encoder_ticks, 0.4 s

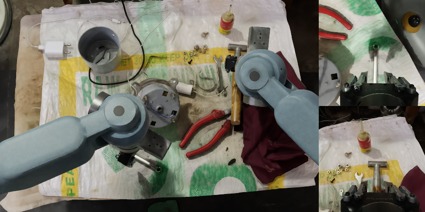R joints -30 54 -18 94 96 -37 64, 550 -209 63, 47 -5 -88, -11 -99 0, 39. L joints 19 -58 41 -106 42 37 87, 313 58 47, -2 -3 -100, -86 50 1, 38. Camera 121 5 1045, 30 -1 -95, -2 -100 0
1711,2657,1847,3113,3142,1625,2775,39,2269,1390,2516,844,2523,2468,3038,38

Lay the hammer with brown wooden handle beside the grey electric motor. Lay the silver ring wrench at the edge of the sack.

1721,2651,1832,3109,3146,1632,2772,38,2255,1393,2535,845,2505,2475,3024,36
